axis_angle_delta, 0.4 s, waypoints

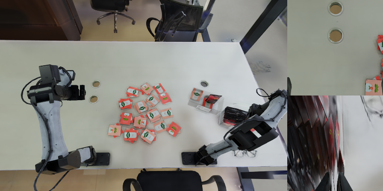R 185 -564 158, -3 4 -100, -91 40 4, 10. L 273 356 304, 48 1 -88, 2 -100 0, 98. Camera -88 38 969, 46 -3 -89, -1 -100 2

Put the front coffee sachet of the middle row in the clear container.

right position: -1.6 -0.6 -2.3; rotation: -0.20 -0.28 0.94 4.4; gripper: 0.9
left position: 0.0 0.0 0.0; rotation: -0.29 -0.93 -0.22 0.1
